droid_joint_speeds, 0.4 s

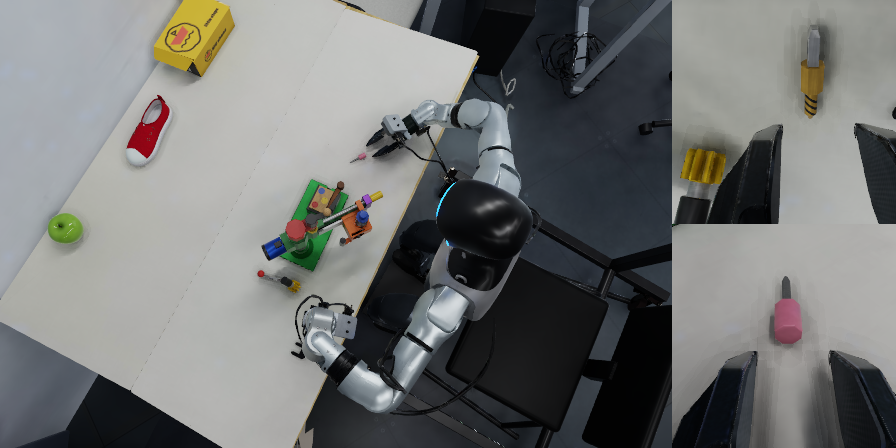R joints -46 -69 88 32 80 -38 44, 298 -205 18, 52 74 -43, 82 -58 0, 31. L joints -24 88 -17 -7 29 -55 -62, 216 270 64, 13 4 -99, -30 95 0, 32. Camera 156 274 1159, 11 -21 -97, -88 -47 0

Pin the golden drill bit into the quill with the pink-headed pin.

[-0.04, 0.10, 0.01, 0.06, -0.03, 0.04, -0.05, 0.61, 0.00, 0.00, 0.00, 0.00, 0.00, 0.00, 0.00, 0.61]
